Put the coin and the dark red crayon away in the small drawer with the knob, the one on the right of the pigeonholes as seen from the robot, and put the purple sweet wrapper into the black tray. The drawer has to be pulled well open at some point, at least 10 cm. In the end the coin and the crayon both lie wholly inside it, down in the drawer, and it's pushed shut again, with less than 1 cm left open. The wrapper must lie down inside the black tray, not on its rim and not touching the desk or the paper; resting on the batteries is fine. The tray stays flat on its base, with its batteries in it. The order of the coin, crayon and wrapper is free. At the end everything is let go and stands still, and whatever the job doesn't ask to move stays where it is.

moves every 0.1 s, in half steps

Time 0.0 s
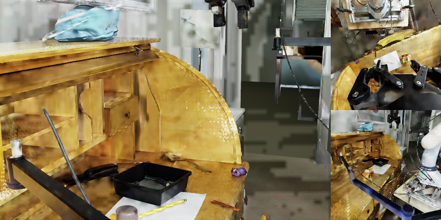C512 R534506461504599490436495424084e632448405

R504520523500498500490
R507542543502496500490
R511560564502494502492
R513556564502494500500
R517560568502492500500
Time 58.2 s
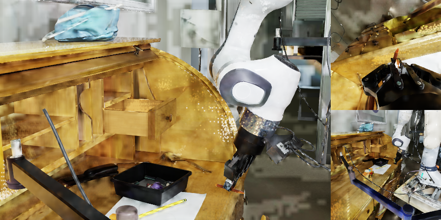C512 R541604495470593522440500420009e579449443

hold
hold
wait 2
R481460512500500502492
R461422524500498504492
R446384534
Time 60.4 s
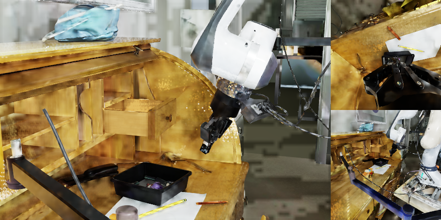C512 R526583507467592521442498418000e592444435

hold
hold
hold
hold
R503516494499484494535
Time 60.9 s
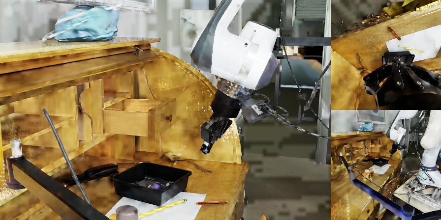C512 R526584507467592521443498418000e592444435

R509534491499470490535
R514550485498456484532
R516560484494450481524
R518562486492446481515
R521562488492446479506
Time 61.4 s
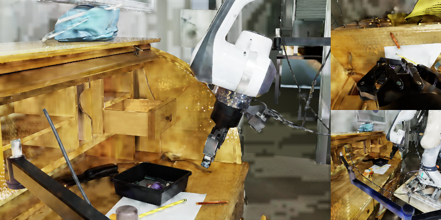C512 R528592503471595513467503406036e588445439

R525562491492446479500
R525562491492446479500
R521544494494460485500
R521540494493464487500
R521536494493466487500
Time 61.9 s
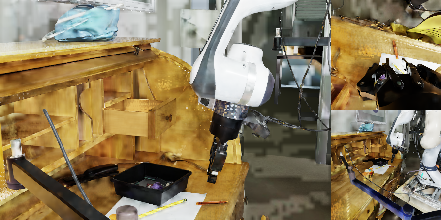C512 R530601501479598506494505400036e582448444

R521534494493466487500
R519526496493476491500
R518522498493478491500
R518520498493480491500
R518518498493480491500
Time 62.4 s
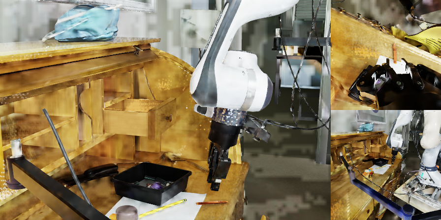C512 R531606500483599502509504401036e579450447

R519520496493480491500
R519520494493480491500
R519520494493482491500
R517514496493486493500
R516508498494492495500
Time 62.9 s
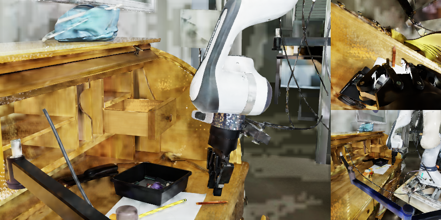C512 R532609499487599500519503402036e577451449

R514502500494496495500
R514500500494496497500
R514498500494498497500
R512498499494498497500
R512498499
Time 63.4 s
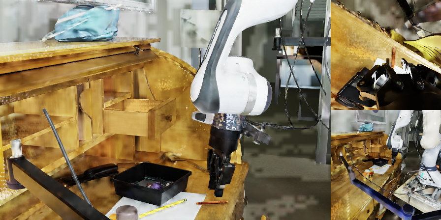C512 R533610499488599499521501402036e577452449

R508496501
R504496498
R500496498
R498496498
R498496496
